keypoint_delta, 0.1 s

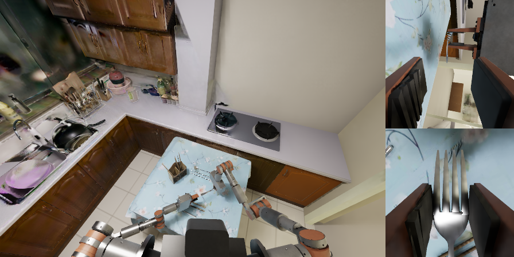R 179 1214 525, 2 100 1, 46 0 -89, 25. L 21 1189 442, 87 21 45, 18 -98 11, 32. Camera 1318, 0 72 69, 100 0 0

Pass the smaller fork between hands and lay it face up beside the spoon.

R500500500512500478489500522 L510501505498505501499497503
